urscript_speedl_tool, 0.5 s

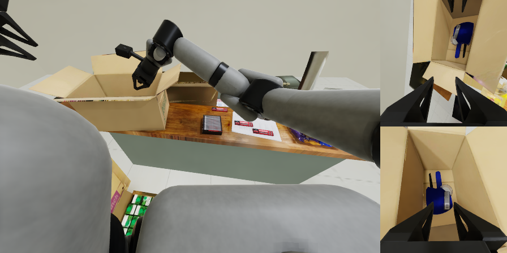R -218 234 472, -68 72 15, 9 -12 99, 43. L -458 88 394, 26 80 54, 18 51 -84, 46. Base. Camera 431, 0 72 69, 100 1 0

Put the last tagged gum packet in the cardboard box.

speedl(in_tool([-0.024, 0.045, -0.152, 0.02, -0.16, 0.04]), a=5) # right
rq_move(129) # right
speedl(in_tool([0.000, 0.000, 0.000, 0.00, 0.00, 0.00]), a=5) # left
rq_move(122) # left
set_base([0.000, 0.000, 0.000])
